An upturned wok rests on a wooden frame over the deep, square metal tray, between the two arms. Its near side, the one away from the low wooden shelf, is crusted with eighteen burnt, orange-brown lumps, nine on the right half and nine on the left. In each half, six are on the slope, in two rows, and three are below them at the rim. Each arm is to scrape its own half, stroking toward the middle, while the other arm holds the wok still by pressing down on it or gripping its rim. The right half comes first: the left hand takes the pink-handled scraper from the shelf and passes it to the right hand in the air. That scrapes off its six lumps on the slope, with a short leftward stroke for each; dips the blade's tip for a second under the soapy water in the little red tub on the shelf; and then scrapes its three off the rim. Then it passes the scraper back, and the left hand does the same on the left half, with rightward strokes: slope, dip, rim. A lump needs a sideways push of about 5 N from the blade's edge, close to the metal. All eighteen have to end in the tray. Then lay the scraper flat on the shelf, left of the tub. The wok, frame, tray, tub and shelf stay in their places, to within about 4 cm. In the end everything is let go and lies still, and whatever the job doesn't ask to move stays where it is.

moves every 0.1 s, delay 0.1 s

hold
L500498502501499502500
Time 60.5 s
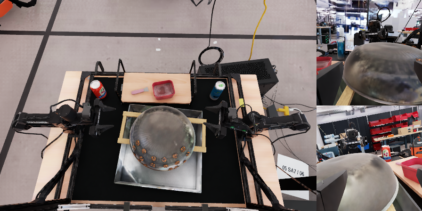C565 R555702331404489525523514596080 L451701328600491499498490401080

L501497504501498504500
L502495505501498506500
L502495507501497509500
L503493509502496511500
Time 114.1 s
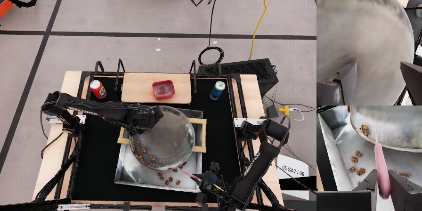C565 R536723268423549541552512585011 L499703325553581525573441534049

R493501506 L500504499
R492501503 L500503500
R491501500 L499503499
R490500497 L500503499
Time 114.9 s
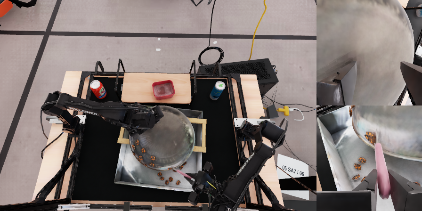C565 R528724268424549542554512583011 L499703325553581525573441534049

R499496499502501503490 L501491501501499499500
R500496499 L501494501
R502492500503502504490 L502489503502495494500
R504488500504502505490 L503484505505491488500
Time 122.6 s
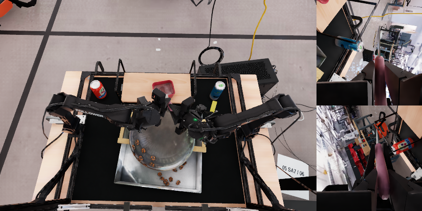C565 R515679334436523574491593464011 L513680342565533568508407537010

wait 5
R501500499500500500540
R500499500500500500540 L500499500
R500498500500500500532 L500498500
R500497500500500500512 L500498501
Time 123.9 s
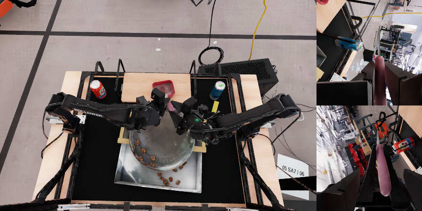C565 R517676332436523574491593464050 L511678341565533568509407536010

R514485486 L488485493
R514485487 L488485492
R508491492 L493491496
R503497498 L498497500
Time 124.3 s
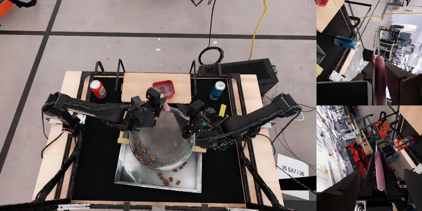C565 R521671327436523574491593464050 L507673339565533568509407537010

hold
hold
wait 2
L502502496500502502491
L504506488501507507491
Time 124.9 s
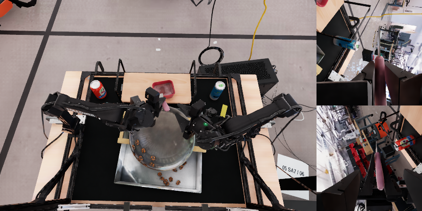C565 R522671327436522574491593464050 L507672339565533568509407537010

L506514475502515514491
L507522462504523521491
L505527452505529526491
L499531444506534528491
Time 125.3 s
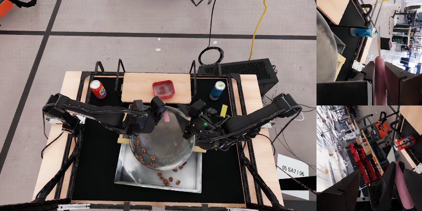C565 R522671327436522574491593464050 L510678328571546554537411527010

L492534437506539530491
L485535434505542530491
L476533433504544529491
L469529436503544526491
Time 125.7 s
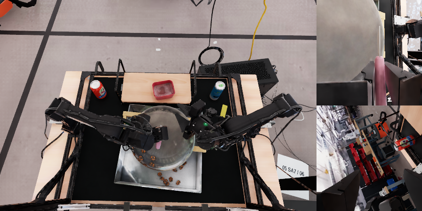C565 R522671327436522574491593464050 L506692303567572520574434488010

L463525440502543524491
L460521447501539521491
L461515455499535518491
L465510464498529514491
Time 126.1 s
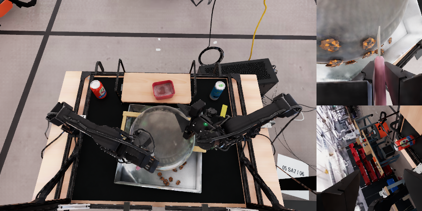C565 R522671327436522574491593464050 L492701279543590489571459443010

L473506474498521510491
L484502484499512506491
L494501493499505503491
hold
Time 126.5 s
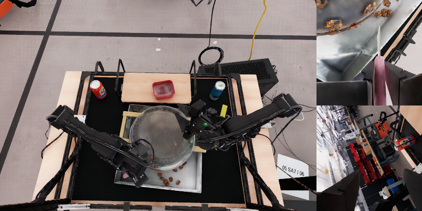C565 R522671327436522574491593464050 L483704270527594478559466427010

hold
hold
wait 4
R498502499500499498500
R494508499500496493500
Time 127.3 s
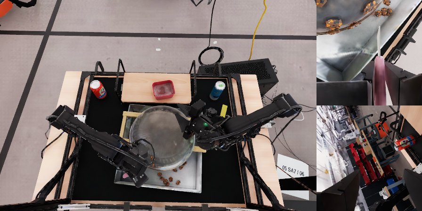C565 R521671327436523574491593464050 L483704270526594478559466427010

R489516499500493487500
R486526499500490482500
R485533497498487478500
R487536497497485475500
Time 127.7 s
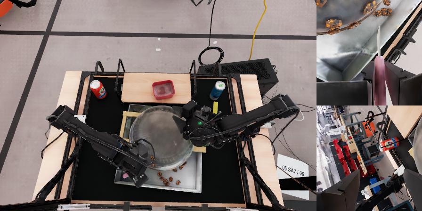C565 R516680327435539565517591462050 L483704270526594478559466427010

R491539496495484473500
R495539495493484474500
R498536494491485476500
R502532495491486479500
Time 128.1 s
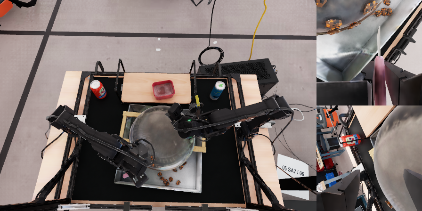C565 R514694326441565548552576461050 L483704270526594478559466427010

R504526495492488483500
R505519496493491487500
R503511497495495492500
R501503499498498497500
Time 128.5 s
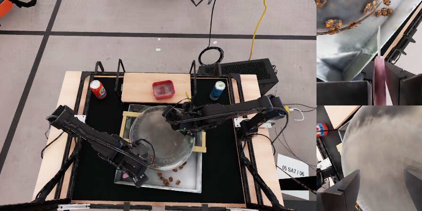C565 R516704324451582531572558462050 L483704270526594478559466427010

hold
hold
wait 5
R500503499
R500509499
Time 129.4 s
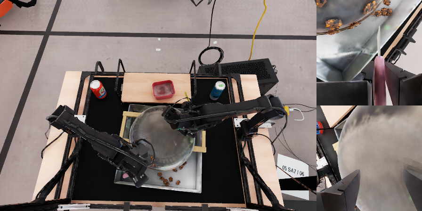C565 R516704324452583529574556462050 L483704270526594478559466427010

R500511499
R500506500
R500503500
R500504500
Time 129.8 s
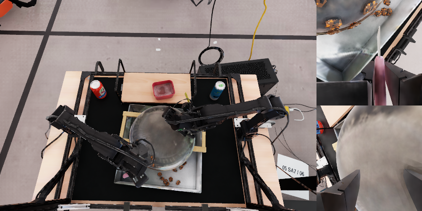C565 R516706324451582530573557463050 L483704270526594478559466427010

R500503500
R500503500
R500503500
R500504500
R501504500
R501503500
R500504500
R500503500 L500510504
R500504500 L502519507499499501491
